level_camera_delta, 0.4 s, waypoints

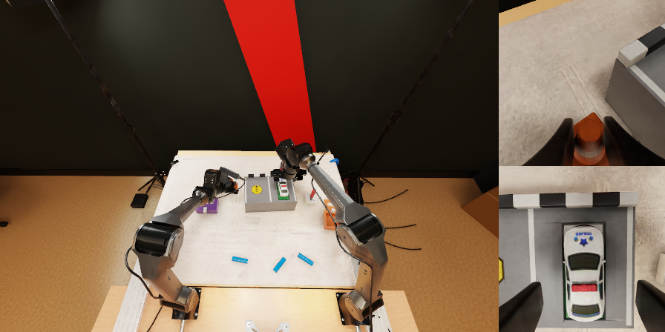R 139 708 501, -2 97 26, 100 1 5, 67. L -104 786 541, 40 65 64, 86 -1 -52, 21. Camera 876, -2 77 63, 100 3 0

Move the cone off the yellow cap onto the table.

R498509495497500499501 L499531502502500501479
